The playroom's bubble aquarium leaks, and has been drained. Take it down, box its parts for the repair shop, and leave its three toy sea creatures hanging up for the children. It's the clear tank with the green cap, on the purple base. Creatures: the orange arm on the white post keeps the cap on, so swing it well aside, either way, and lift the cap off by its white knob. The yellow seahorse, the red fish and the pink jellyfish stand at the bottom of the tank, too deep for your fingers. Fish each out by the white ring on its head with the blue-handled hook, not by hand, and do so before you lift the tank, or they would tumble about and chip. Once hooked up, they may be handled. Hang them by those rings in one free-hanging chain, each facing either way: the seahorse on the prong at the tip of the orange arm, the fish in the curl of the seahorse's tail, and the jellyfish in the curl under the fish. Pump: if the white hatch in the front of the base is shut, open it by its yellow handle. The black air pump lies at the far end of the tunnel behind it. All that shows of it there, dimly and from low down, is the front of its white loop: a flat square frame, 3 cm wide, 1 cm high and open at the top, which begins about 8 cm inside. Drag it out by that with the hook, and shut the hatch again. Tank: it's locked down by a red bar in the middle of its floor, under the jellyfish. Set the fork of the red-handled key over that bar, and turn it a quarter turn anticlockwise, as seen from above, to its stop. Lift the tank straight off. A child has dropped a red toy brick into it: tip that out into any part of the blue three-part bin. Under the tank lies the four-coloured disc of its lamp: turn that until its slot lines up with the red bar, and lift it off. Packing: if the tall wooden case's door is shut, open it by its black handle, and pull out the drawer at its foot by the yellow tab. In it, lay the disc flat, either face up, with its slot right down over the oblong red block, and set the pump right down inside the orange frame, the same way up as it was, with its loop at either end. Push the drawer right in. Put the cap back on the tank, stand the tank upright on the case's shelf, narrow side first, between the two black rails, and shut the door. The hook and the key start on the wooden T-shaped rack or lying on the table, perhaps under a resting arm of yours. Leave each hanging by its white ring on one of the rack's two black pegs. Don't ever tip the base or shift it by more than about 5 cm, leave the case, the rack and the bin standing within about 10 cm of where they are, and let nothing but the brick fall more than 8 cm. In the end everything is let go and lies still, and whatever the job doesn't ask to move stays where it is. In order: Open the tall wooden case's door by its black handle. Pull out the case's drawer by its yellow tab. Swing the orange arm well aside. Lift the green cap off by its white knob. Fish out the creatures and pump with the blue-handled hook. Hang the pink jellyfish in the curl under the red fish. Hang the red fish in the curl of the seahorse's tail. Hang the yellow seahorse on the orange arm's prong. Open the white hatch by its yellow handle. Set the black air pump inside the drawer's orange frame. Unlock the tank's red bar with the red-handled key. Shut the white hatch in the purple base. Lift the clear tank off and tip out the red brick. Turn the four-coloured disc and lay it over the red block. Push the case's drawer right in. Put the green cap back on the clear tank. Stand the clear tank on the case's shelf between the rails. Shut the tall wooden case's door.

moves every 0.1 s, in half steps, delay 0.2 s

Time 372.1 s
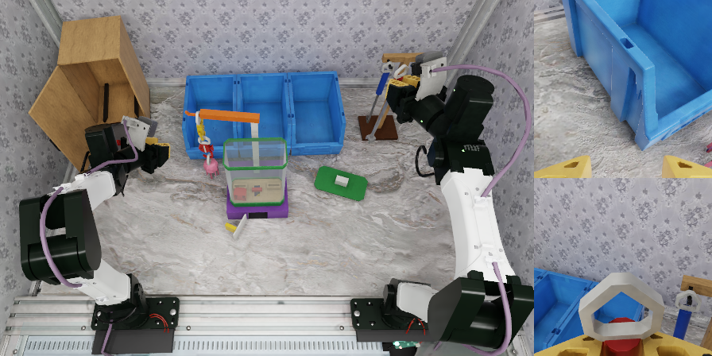C561 R563643388462519591592500538016 L429705390548548573586491449034

R469430448501516498490 L555482435507538492500
R469434448499516497490 L559482432507540492500
R470434447499518497490 L562482431507542492500
R474434449501518498490 L562484431507540492500
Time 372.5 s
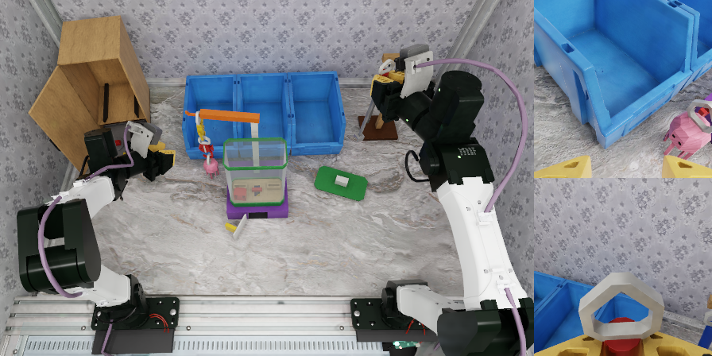C561 R552633382462518591592498539016 L435702384560544567577491437034

R470436451501518498490 L566484427505542491500
R470438456500518500490 L567484425505544491500
R469444462498518499490 L563482428505542491500
R467454470498518499490 L560480430505540491500
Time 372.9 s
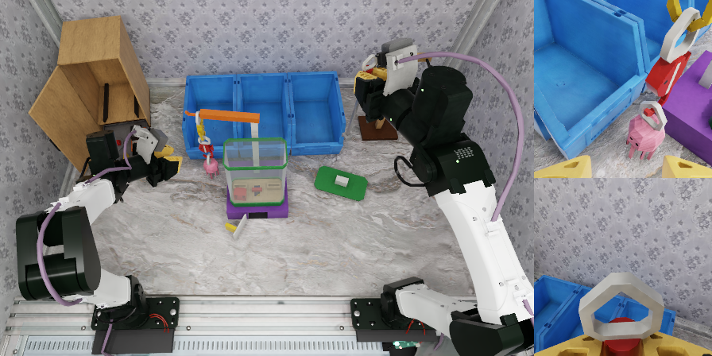C561 R542624376462518591592497539016 L442699378571540558565492425034

R463466477494516499490 L558476434508540491500
R458470476494516499490 L555472435508540491500
R482474483497516498490 L542474446507532492500
R481476485498516499490 L542468450508530493500
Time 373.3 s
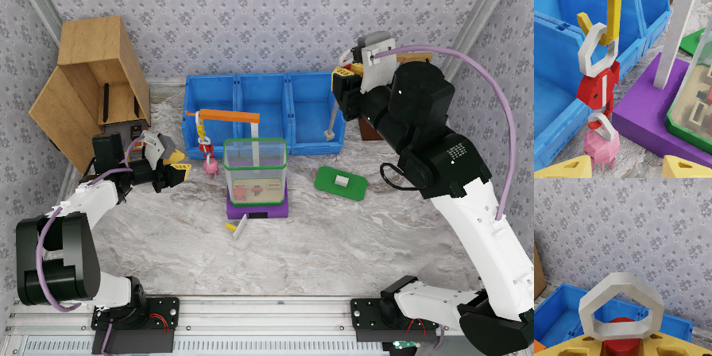C561 R529617370461517590591496540016 L449698371581536546551493415034

R472476484497514501490 L544458454511532492500
R451470482497510501490 L550450452514536492500
R468478484497510501490 L540456458512530491500
R474482490496512500490 L537462454509528491500
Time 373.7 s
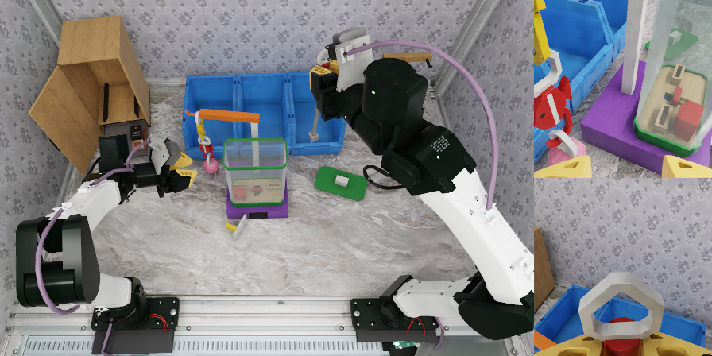C561 R519614368461519590591496541016 L454696366587534536540495408034

R468484491496512500490 L539466451508530491500
R449478489495510502490 L545462449508532491500
R442476493498512508490 L541464456508528491500
R446472497500516512490 L533470461505524491500
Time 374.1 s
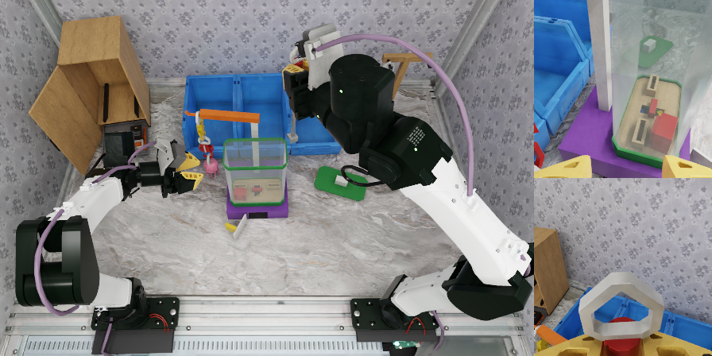C561 R508611366459520589591497542016 L459693363591531527529499404034

R450466499503520515490 L527474465502520492500
R477464501504518514490 L519476470501516494500
R496500503502524513490 L512486475498510495500
R512534502500530512490 L506494481496506495500
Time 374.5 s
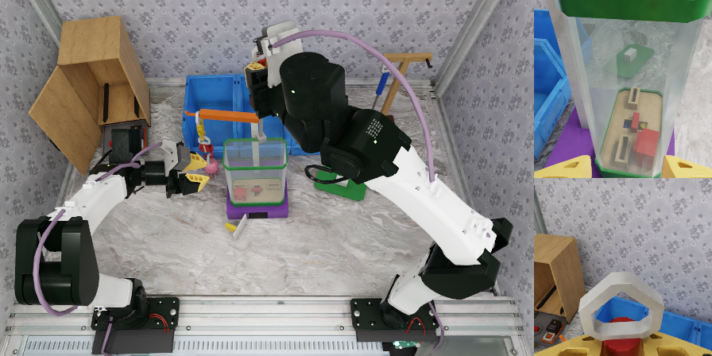C561 R493609365458518589591501542016 L463690360594529520520502402034

R506556501500532512490 L503500483495502497500
R514560499502532513490 L503500483495502497500
R529544498505536516490 L503500483495504497500
R543534497507538520490 L503500483495504497500
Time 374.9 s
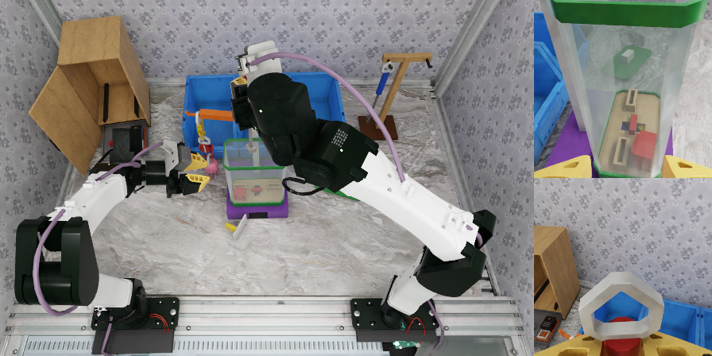C561 R488621366466522591594501535016 L464690360594529519519503402034

R544498495509532521490 L503500483495504497500
R541502496508530518490 L503498483495504497500
R537512496508530518490 L503500483495502497500
R534540496504532514490 L503500483495502497500
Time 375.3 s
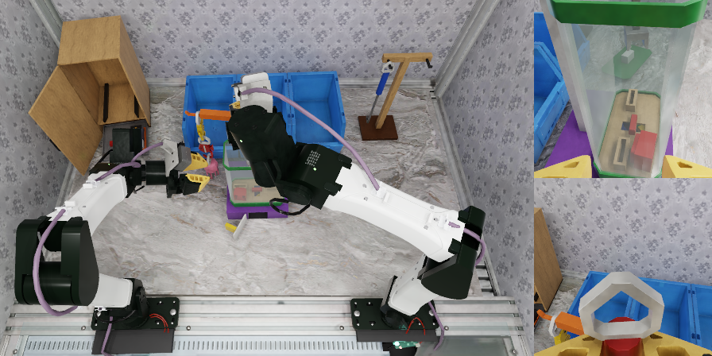C561 R488634366476523594597501524016 L464690360594529519519503402034

R530536496504528509490 L503500483493502496500
R524534498504528509490 L503500483495504497500
R516544500504526505490 L503500483495504497500
R509562500502526501490 L503500483495502497500
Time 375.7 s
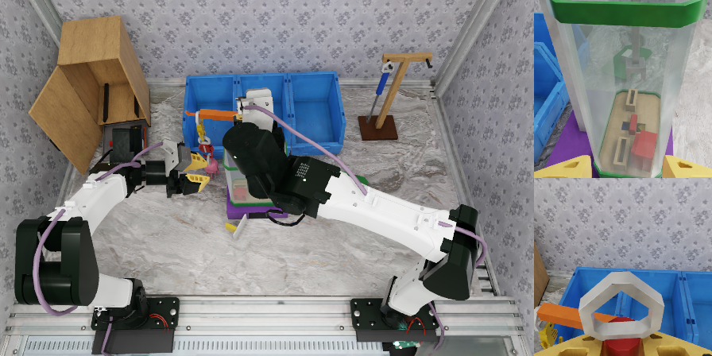C561 R490643366485523596599504515016 L464690360594529519519503402034

R506562501501522498490 L503500483493502496500
R507556499502518497490 L503500483493502496500
R512542500504516497490 L503500483495504497500
R514532499504516500490 L503500483495502497500
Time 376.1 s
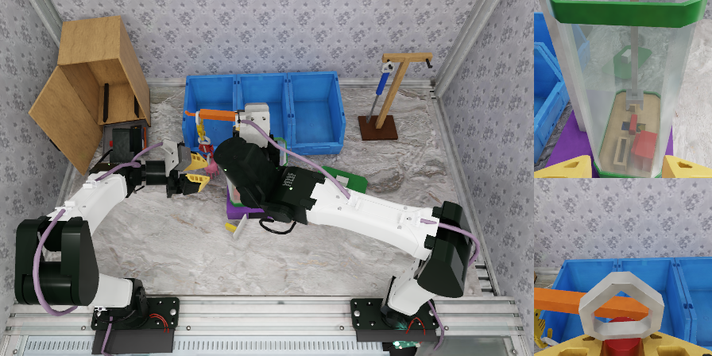C561 R489653366491524597600504508016 L464690360594529519519503402034

R512524500504514500490 L503500483495502497500
R513522498504512497490 L503500483493502496500
R514520496503512495490 L503500483495502497500
R515518497503512495490 L503500483495504497500
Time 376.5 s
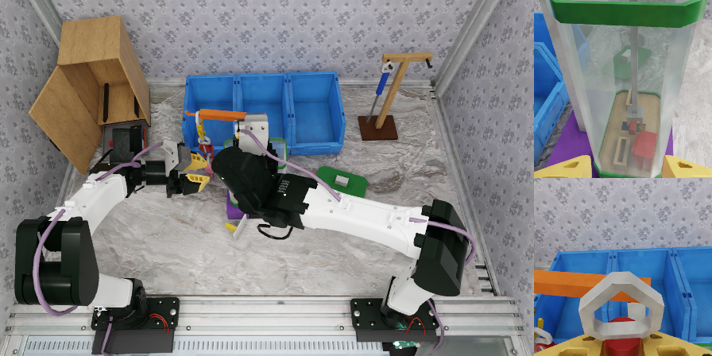C561 R489659367493524597600504506016 L464690360594529519519503402034

R515518497503510495490 L503500483495504497500
R515518497504510493490 L503500483495502497500
R516506500501508494490 L503500483493502496500
R515492502501506494490 L503500483493502496500
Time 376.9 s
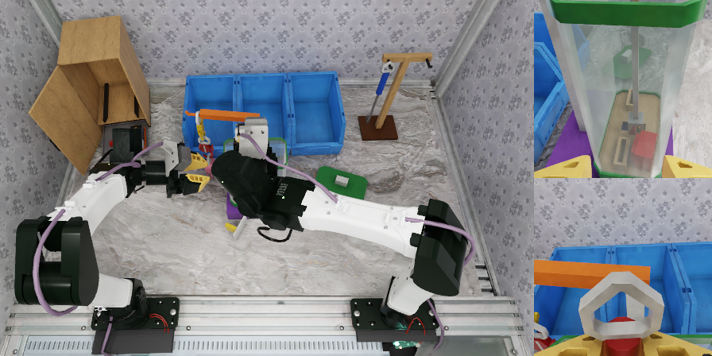C561 R489662366494525597600503505016 L464690360594529519519503402034

R515490502501506494490 L503500483495504497500
R515490502501506494490 L503500483495504497500
R513488501503506495490 L503500483495502497500
R513490501503506495490 L503500483493502496500
R513490501503506495490 L503500483493502496500
R515490502503506495490 L503500483495504497500
R515490502503506495490 L503500483495502497500
R515490502503506495490 L503498483495502497500
R513490501503506495490 L503500483493502496500
R513490501503506495490 L503500483495504497500
R513490501503506495490 L503500483495502497500
R513490501503506495490 L503500483493502496500
R513490501502506497490 L503500483493502496500
R520486502503510495490 L503500483495504497500
R524482502504512493490 L503500483495504497500
R520486502503510495490 L503500483493502496500
R512490500502506497490 L503500483493502496500
R512490500502506497490 L503500483493502496500
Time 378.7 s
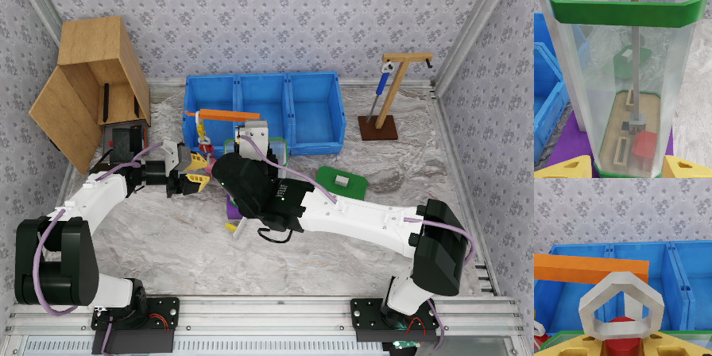C561 R490663366495525597600503505016 L464690360594529519519503402034

R512490500502506497490 L503500483495502497500
R513490501502506497490 L503500483495502497500
R513490501502506497490 L503500483495502497500
R513490501502506497490 L503500483495502497500
R513490501502506497490 L503500483495504497500
R513490501502506497490 L503500483495502497500
R513490501502506497490 L503500483495502497500
R512490500500504496490 L503498483495502497500
R509492500 L503498486495502497500
R505490498 L503498486495502497500
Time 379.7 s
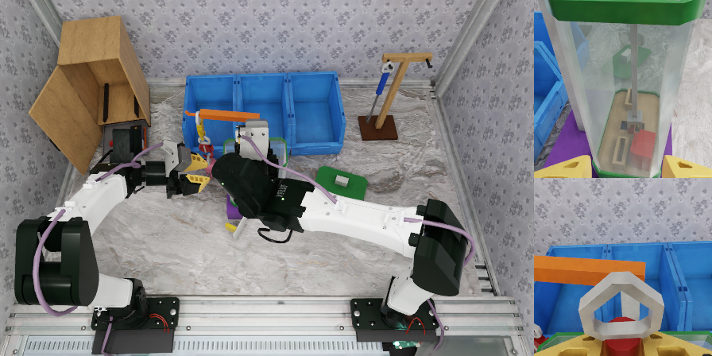C561 R490663366496525597600502504016 L464690360594529519519503402034

R503490499 L503498486495502497500
R503490499 L503498486495502497500
R503490499 L503498486495502497500
R503490499 L502498488495502497500
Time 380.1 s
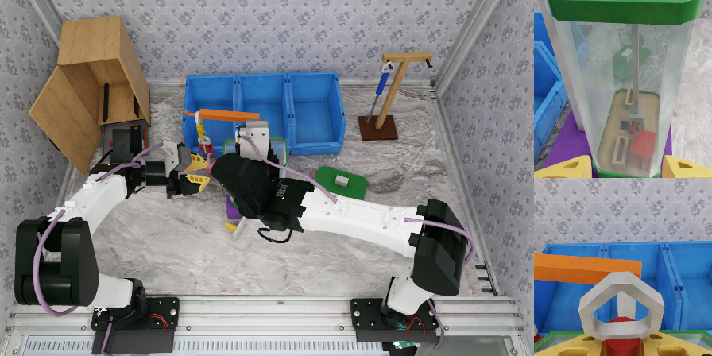C561 R491663366497525597600500503016 L464690359594529519519503402034

R503490499 L503498490495504497500
R503490499 L502498492
R503490499 L503498495
R503490499 L502498497
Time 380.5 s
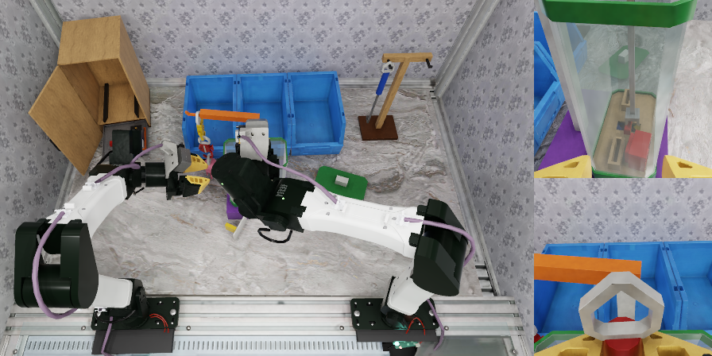C561 R491663366497525597600500503016 L464690359594529519519501402034

R502492501
R502494501
R502496501
hold
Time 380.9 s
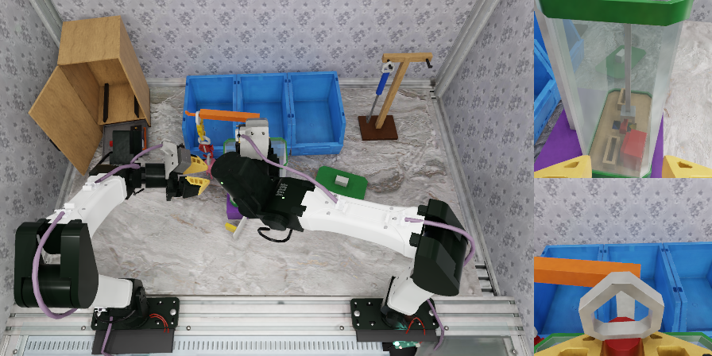C561 R491662366497525597600500503016 L464690358594529518519500402034

hold
hold
L501498503
L500498504
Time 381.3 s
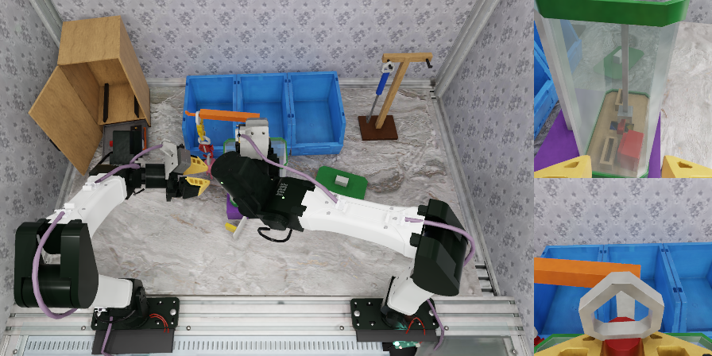C561 R491662366497525597600500503016 L464690357594528517518499402034

L500498504
R503502504501502503490 L502498505
R505506507500504504490 L502498505
R505510512499504506490 L502498505
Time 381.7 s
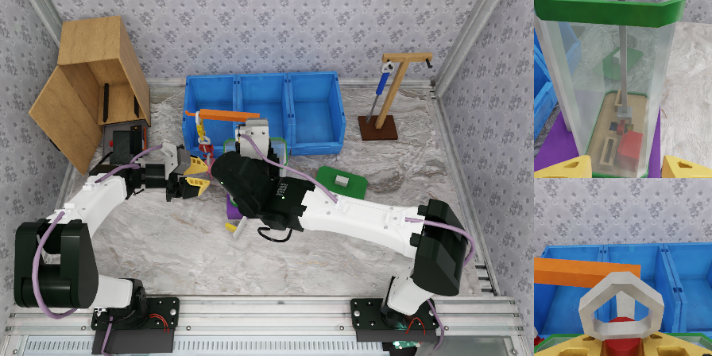C561 R491662366497525597600500503016 L464690357594528517518500402034

R505510512499504506490 L500498504
R504508509 L500498504
R500506504499502502490 L500498504
R499506502 L500498504
R499506502 L500498504
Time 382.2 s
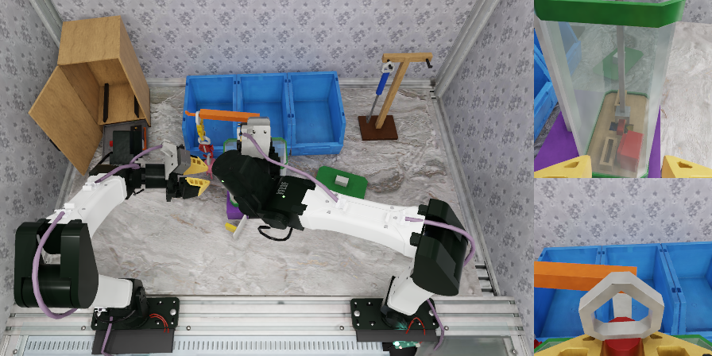C561 R492662367498525597600501502016 L464690357594528517518500402034

R499508502 L500500504
R499508502
R499508502
R499508502
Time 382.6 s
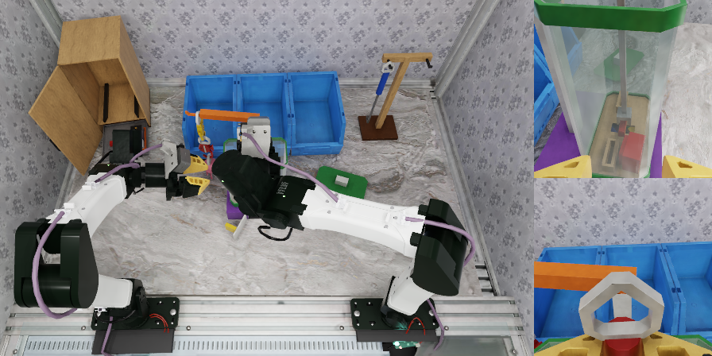C561 R492662367498525597600501502016 L464690358594528517518500402034

R499508502
R499506502
R499506502
R499508502
R499506502
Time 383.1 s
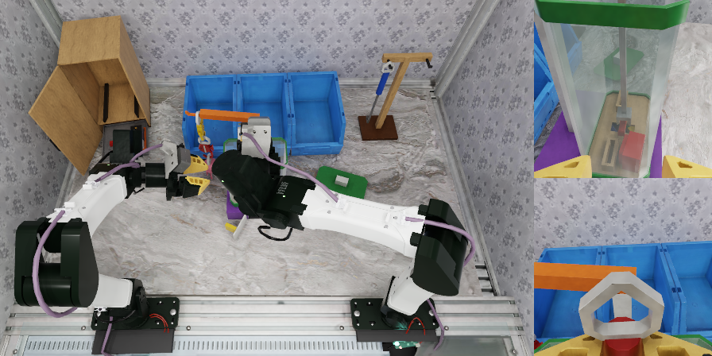C561 R492662367498525597600502502016 L464690358594528517518500402034

R499506502
R499508502
R497516505
R495524509497502496490
R492530509497502494490
R492530509497502494490
R494532510497502494490
R494530510497502494490
R496532511497502494490
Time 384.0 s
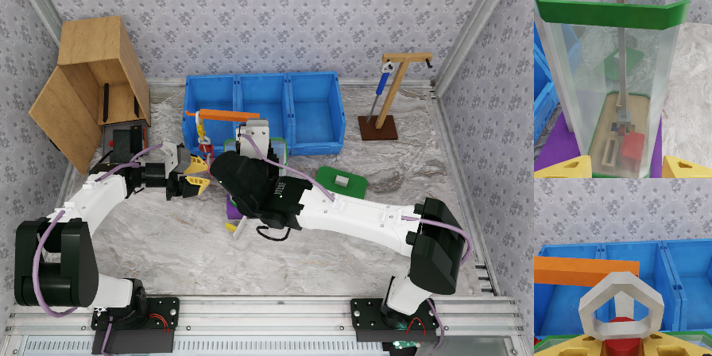C561 R491664367498526597600501501016 L464690358594528517518500402034

R494530510497502494490
R496522507
R497514505499500497490
R497514505
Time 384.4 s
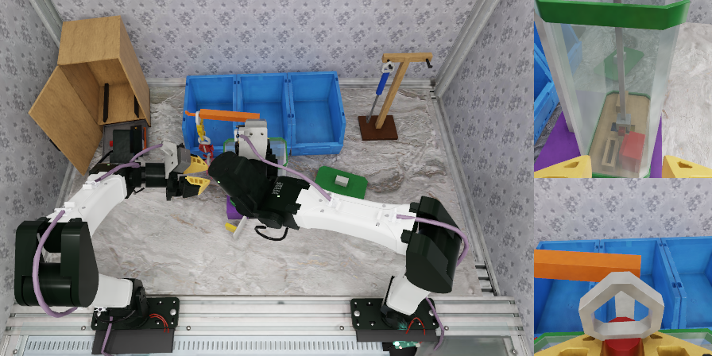C561 R491665368499526597600500501016 L464690358594528517518500402034

R497514505
R497514505
R495514504
R495514504
R497514505
R496512503
R496514503
R497514505
R495512504
R496514503
R496514503
R497514505
R485506498503484502490
R473502494507468504490
R476502486509454505490
R483490481513448505490
R483492481511446504490
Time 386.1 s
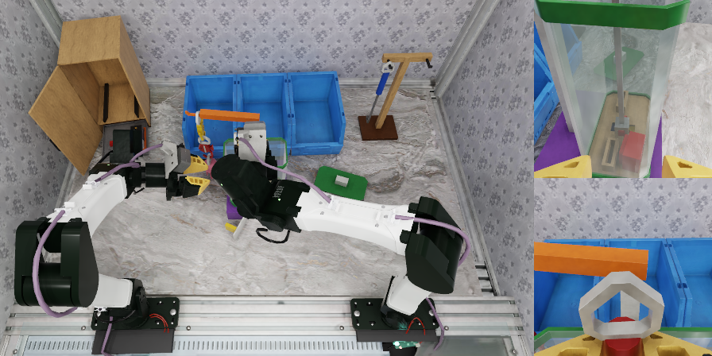C561 R490667368494525597600500506016 L464690358594528517518500402034

R481494480511446501490
R480496482510448499490
R480496479510448499490
R480496479511448497490
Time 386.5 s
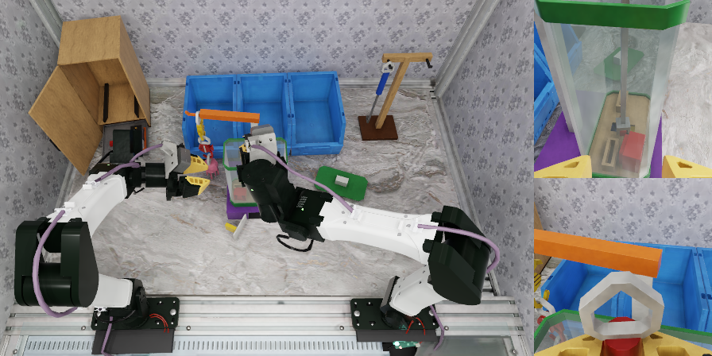C561 R490666365474521594596501526016 L464690358594528517518500402034

R480496478511448497490
R481496476511446497490
R482498474511446497490
R483498472511446497490
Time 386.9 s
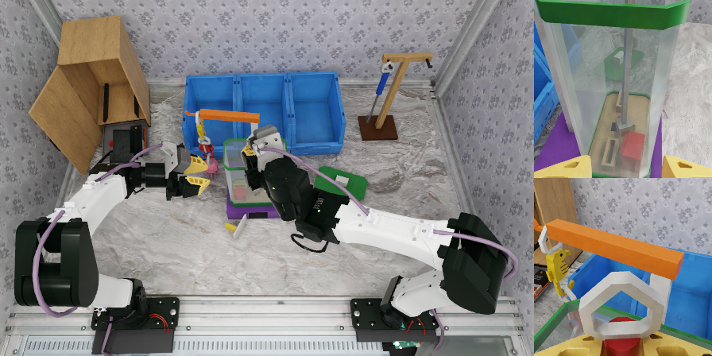C561 R490666364456519588589500545016 L464690358594528517518500402034

R484498471512446495490
R485498469514446496490
R486498467514446496490
R489500471514450496490
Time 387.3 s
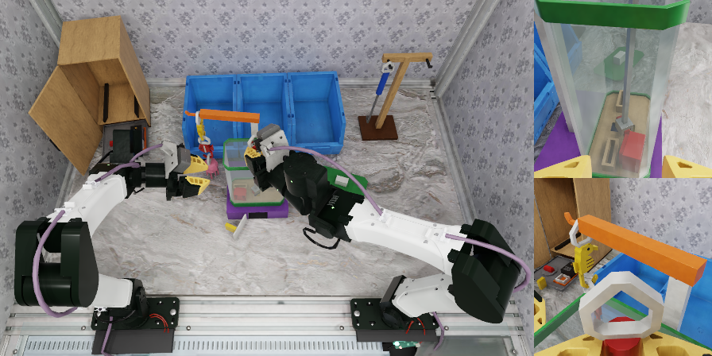C561 R490666363439518577579499562016 L464690358594528517518500402034

R492500473514454496490
R498500478511462497490
R502500485511470497490
R498502487506482497490
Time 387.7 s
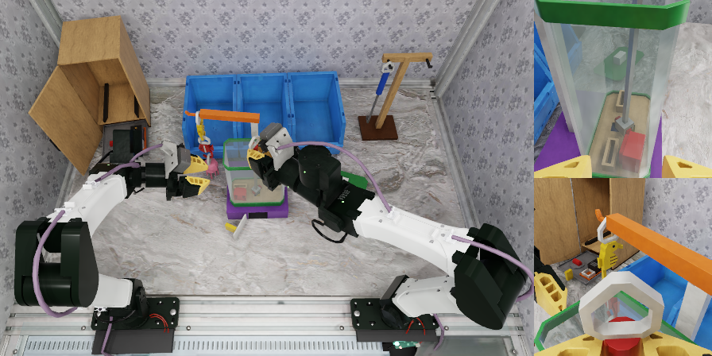C561 R490666362426517565566497575016 L464690358594528517518500402034

R491502488504488497490
R488502484501490498490
R490500485501490498490
R491502488501490498490
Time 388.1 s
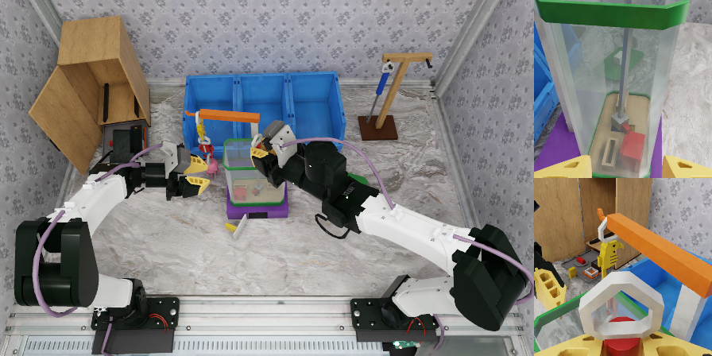C561 R491666363424517563563495577016 L464690358594528517518500402034

R491502488501490498490
R490500485501490498490
R488502484501490498490
R490500485501490498490
R491500488501492498490
R491502488501492498490
R491502488501490498490
R489500487501490498490
R489500487501490498490
R489500487501490498490
R485502478505474496490
R482504467507458495490
R478504462507444492490
R479504463507436492490
R481508464502436492490
R485512462502438492490
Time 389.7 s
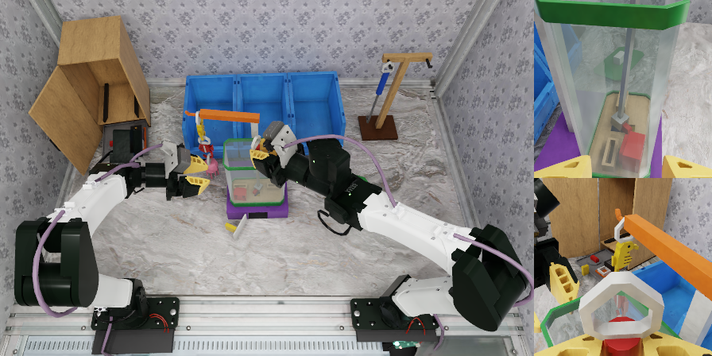C561 R490666362417517553553493584016 L464690358594528517518500402034

R489512459501442494490
R493512459501442494490
R496512463498444495490
R497514464497444494490
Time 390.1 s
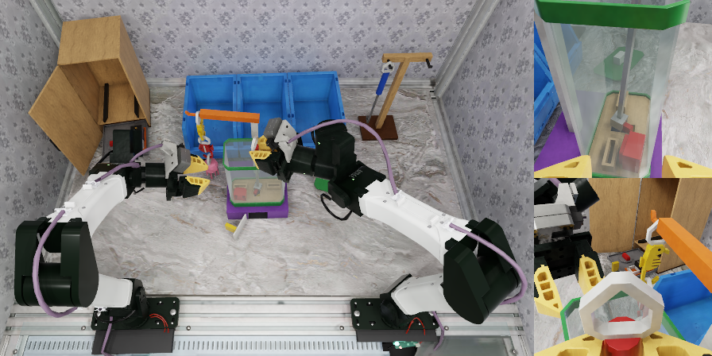C561 R489666360408519534533490594016 L464690358594528517518500402034

R502514464497444494490
R504516464496446495490
R508516465493446496490
R511516465491448495490
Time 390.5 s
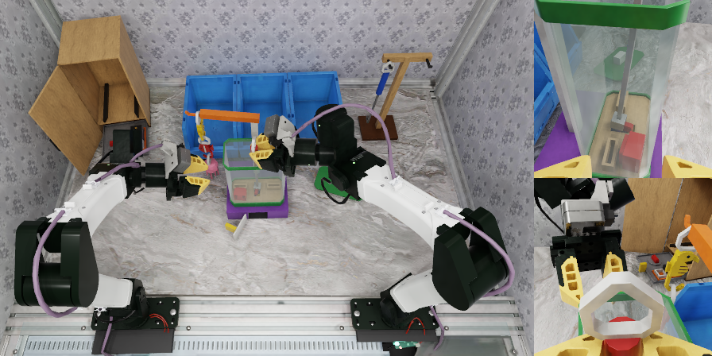C561 R489666359403521514512488599016 L464690358594528517518500402034

R511514472490452497490
R511510476492454498490
R511504485493462501490
R508498493495470502490
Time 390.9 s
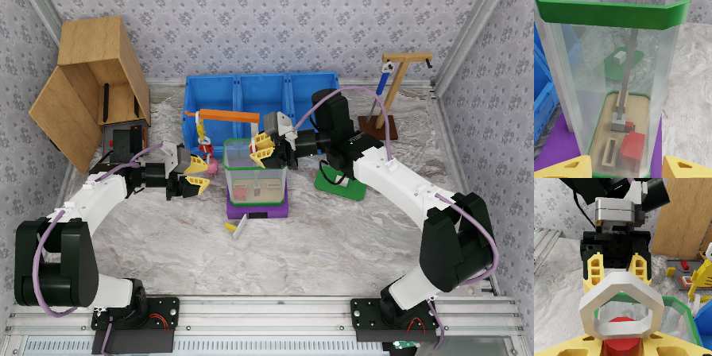C561 R489666359403523495492488599016 L464690358594528517518500402034

R505504487496480503490
R501510482499486502490
R501512482501490503490
R501510482501490503490
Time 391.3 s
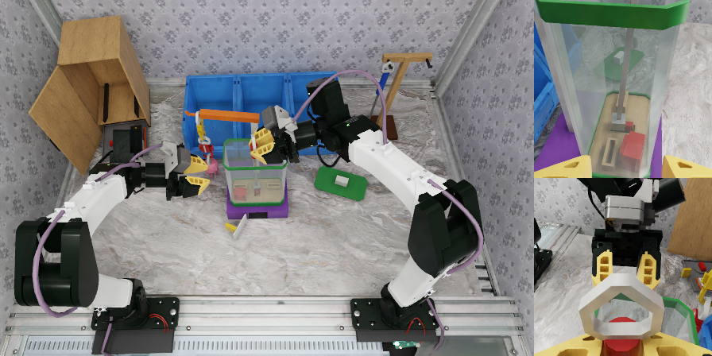C561 R489666360404525486483490598016 L464690358594528517518500402034

R501512482501490503490
R501510482501490503490
R501512482501490503490
R501510482501490503490
R501512482501490503490
R501512482501490503490
R501510482501490503490
R501512482501490503490
R501512482501490503490
R501512482501490503490
R501510482501490503490
R501512482501490503490
R501502489501502503490
R500492496501514503490
R500480496498520503490
R501468498495526502490
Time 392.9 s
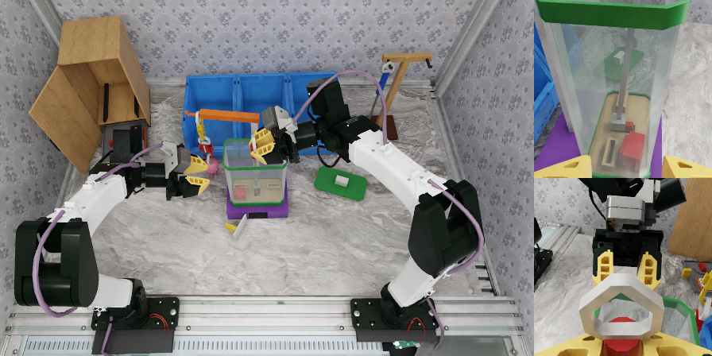C561 R489666359404525487484490598016 L464690358594528517518500402034

R500420500501526507490
R499374497508524514490
R499364490510518515490
R495364481510512515490
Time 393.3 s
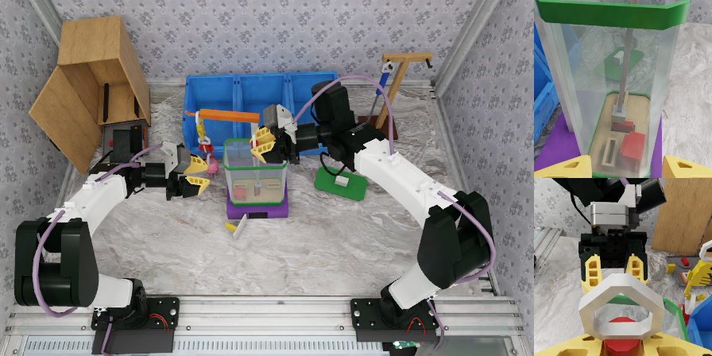C561 R490662360403526498496490599016 L464690358594528517518500402034

R498414478501506510490
R500464479494500503490
R501500487488498500490
R500510488489496499490
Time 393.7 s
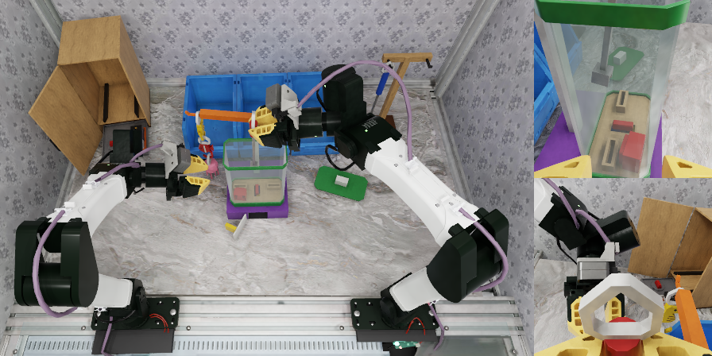C561 R489646360402520507504483598016 L464690358594528517518500402034

R499512490491496500490
R499516490491494500490
R499518490491494500490
R499518490491494500490
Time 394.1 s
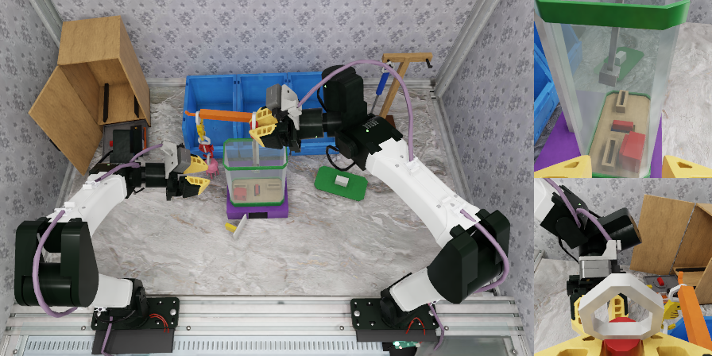C561 R490646360402521507504485599016 L464690358594528517518500402034

R497518489491494500490
R497516489491494500490
R497516489491494500490
R497516489491494500490
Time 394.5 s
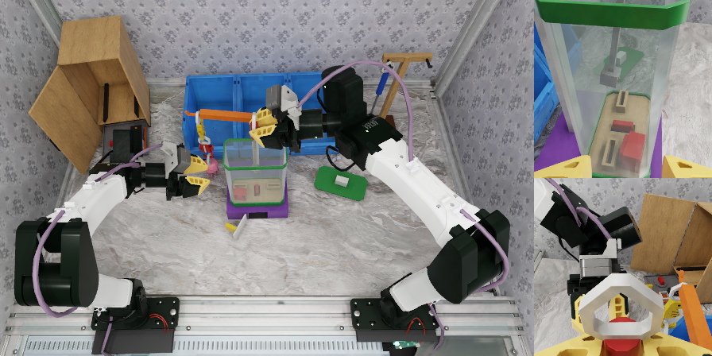C561 R490647359403521507504486599016 L464690358594528517518500402034

R497516489491494500490
R497516489491494500490
R497512489493494501490
R498506492495494502490
R498502495496496503490
R498500495
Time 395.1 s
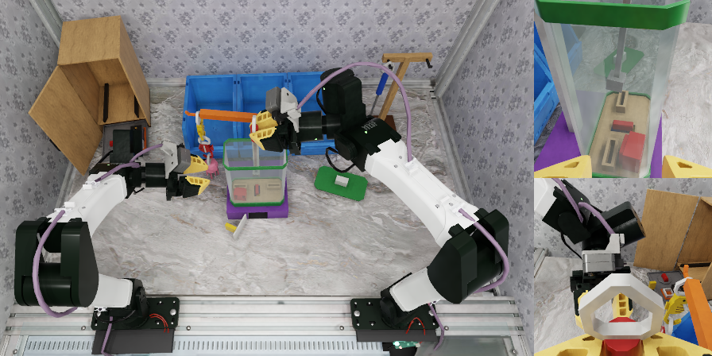C561 R490649359403522506503488599016 L464690358594528517518500402034

R497500496
R497496496
R497494496
R497494496
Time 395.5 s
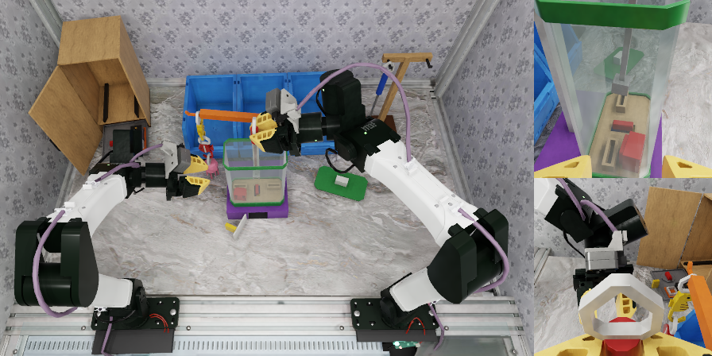C561 R490650359403522505503490599016 L464690358594528517518500402034

R497494496
R499494497
R498494499
R498494499
R497494501
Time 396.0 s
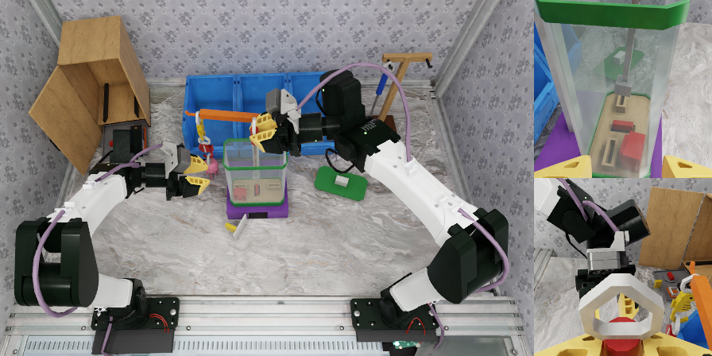C561 R490650358403522504502491600016 L464690358594528517518500402034

R499494502
R502484508498510499490 L489526487497496510500
R507474513493520496490 L477552476493492521500
R508466518490528494490 L468572466488490530500
R513438519490538494490 L462588453483488534500
